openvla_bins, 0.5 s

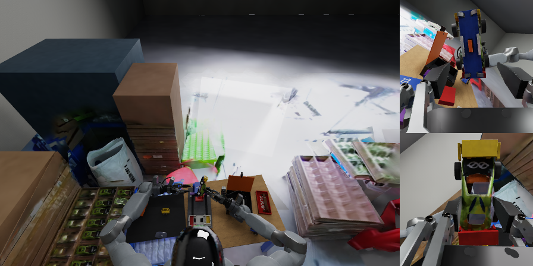R 31 373 1194, -86 -50 9, 11 0 99, 46. L -73 375 1203, 100 -3 -7, -6 14 -99, 73. Camera 1436, 0 -71 -71

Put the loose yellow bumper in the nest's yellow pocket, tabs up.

146 137 130 89 184 100 90 98 148 127 194 108 198 202
